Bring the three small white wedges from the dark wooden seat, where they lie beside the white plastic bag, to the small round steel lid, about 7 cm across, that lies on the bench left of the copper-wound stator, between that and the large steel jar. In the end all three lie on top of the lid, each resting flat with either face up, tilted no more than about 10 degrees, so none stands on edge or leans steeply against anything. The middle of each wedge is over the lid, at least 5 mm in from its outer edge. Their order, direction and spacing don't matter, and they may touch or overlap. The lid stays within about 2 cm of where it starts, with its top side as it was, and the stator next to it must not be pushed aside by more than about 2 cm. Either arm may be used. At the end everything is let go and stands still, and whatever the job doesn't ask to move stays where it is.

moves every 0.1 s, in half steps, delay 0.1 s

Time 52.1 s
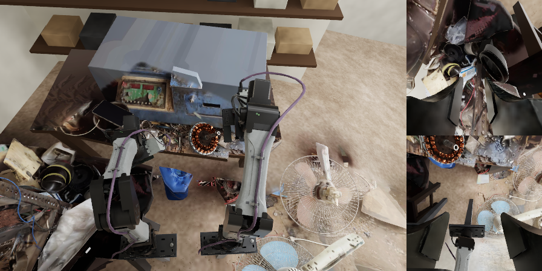C560 R533671349496588547600501506087 L429725352491598520545522414036

L479512430493462495500
L479510424492458493500
L480512418494454492500
L483512428492462493500
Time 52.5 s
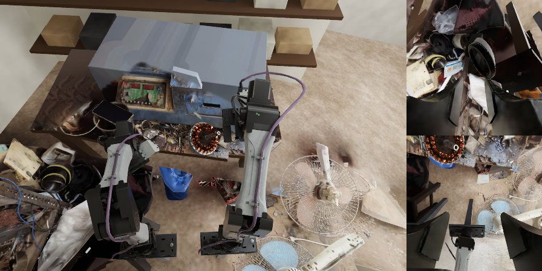C560 R533671349496588547600501506087 L425726342490598517561520424036

L483512424491460491500
L484512421493456490500
L488514430492464493500
L489512423493460490500
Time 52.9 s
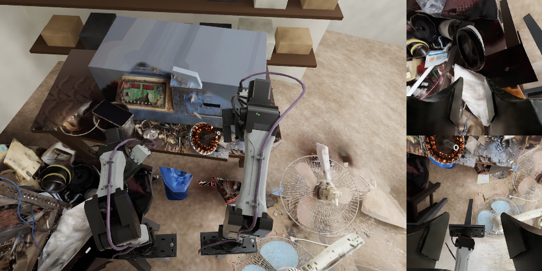C560 R533671349496588547600501506087 L421726332489599513576517437036

L488512419492458488500
L490514429493464490500
L492514424492462488500
L495516420493460486500
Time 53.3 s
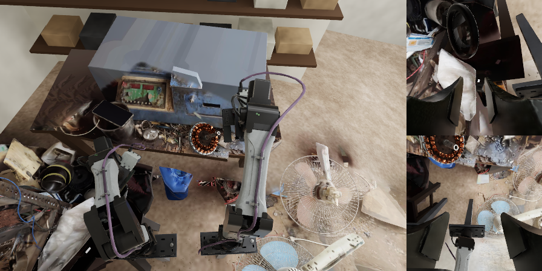C560 R533671349496588547600501506087 L417726322489599510587514453036

L495514429494464487500
L496514424493464486500
L497514421493462486500
L500516427493466486500
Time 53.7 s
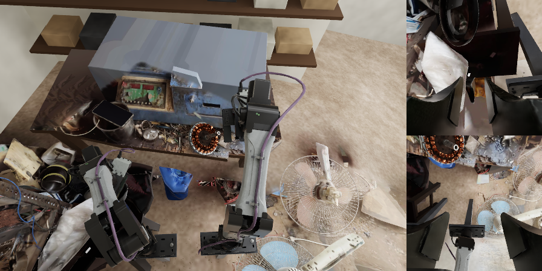C560 R533671349496588547600501506087 L413727312491599506595511470036

L501516424493466486500
L499516420495466485500
L498516423496466487500
L499514420496470487500
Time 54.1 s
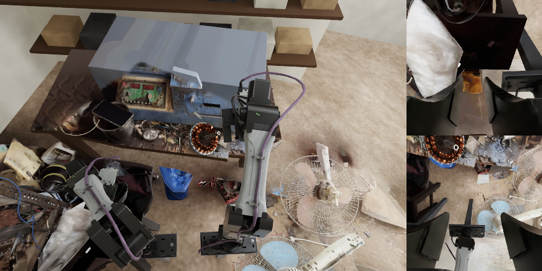C560 R533671349496588547600501506087 L409728301493600502599507490036

L499514420497474486500
L499514420497474486500
L498516419497476486500
L498518419497480486500
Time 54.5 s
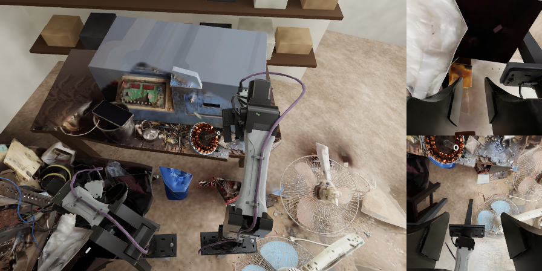C560 R533671349496588547600501506087 L405729288495600500599505510036

L506516444499448485500
L513516472502416486500
L516516497505388487500
L511508504505366491500
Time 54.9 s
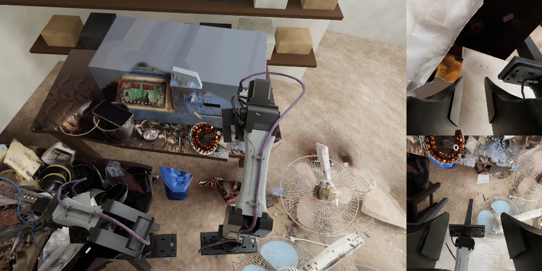C560 R533671349496588547600501506087 L405730279498600498593502537036

L508504507505356496500
L507504510505350496500
L507506510505348496500
L505506511505348497500
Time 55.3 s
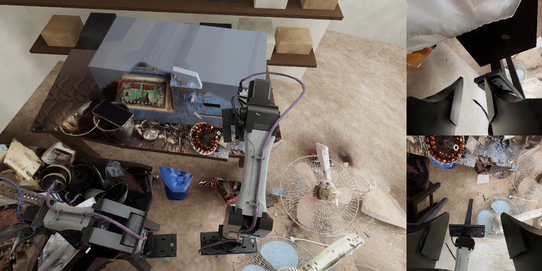C560 R533671349496588547600501506087 L405730278499600498549502587036

L503506512505348497500
L500506513505348497500
L500506513505348497500
L502506513505348497500
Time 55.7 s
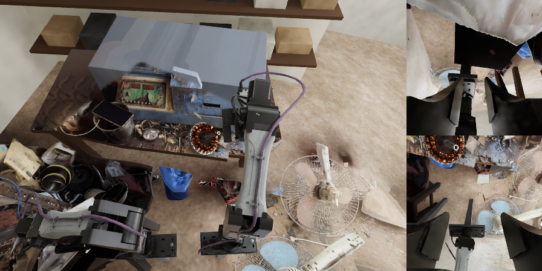C560 R533671349496588547600501506087 L405730279499600498479501598036

L503506512505348497500
L508504512505346497500
L510504511507346497500
L511506508507346497500
